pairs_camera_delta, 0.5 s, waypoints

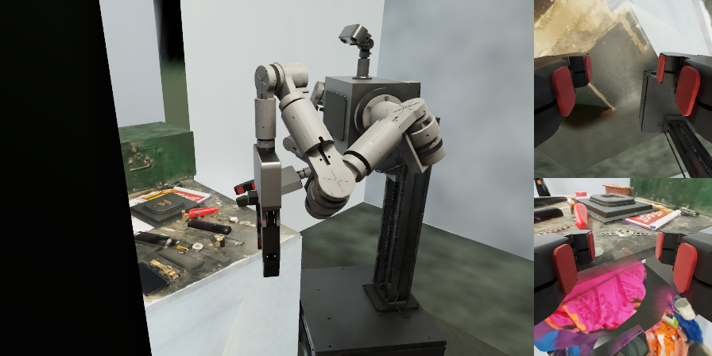R -128 84 1600, -95 33 -3, -16 -39 91, 106. L 1 206 913, 1 94 35, -8 -35 93, 106. Camera 656, 0 -94 -34

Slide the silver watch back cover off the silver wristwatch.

R: position x=+4 y=+3 z=-4 rotation rx=+0.5 ry=-0.5 rz=-0.9 grip=-1 | L: position x=+0 y=+0 z=+0 rotation rx=+0.1 ry=+0.0 rz=+0.0
